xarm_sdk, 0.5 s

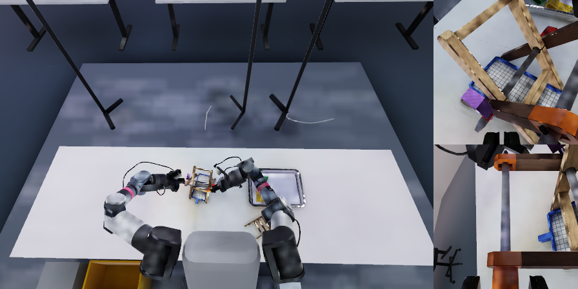R 352 50 178, -30 86 -42, 63 -16 -76, 35. L 412 228 150, 28 -77 -57, -94 -34 0, 0. Camera -103 4 1400, 53 2 -85, 2 -100 -1
right.set_servo_cartesian([351.8, 49.5, 177.6, -118.8, -29.3, 34.3])
right.set_gripper_position(658)
left.set_servo_cartesian([412.0, 228.4, 149.6, -179.6, -55.2, -70.3])
left.set_gripper_position(0)

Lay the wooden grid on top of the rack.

right.set_servo_cartesian([353.6, 33.4, 182.0, -118.8, -29.3, 34.3])
right.set_gripper_position(670)
left.set_servo_cartesian([412.0, 228.2, 149.7, -179.6, -55.2, -70.3])
